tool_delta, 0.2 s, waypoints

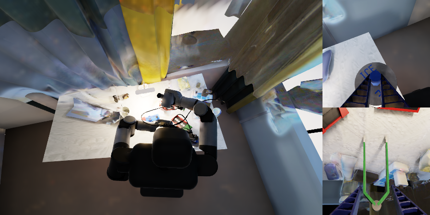R 207 1155 402, 49 86 13, -27 1 96, 52. L 282 1159 94, 83 49 -25, -29 0 -96, 18. Camera 1297, 1 95 30, 100 -1 0

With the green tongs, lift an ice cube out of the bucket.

R500500500500500500501 L500501500500500500482
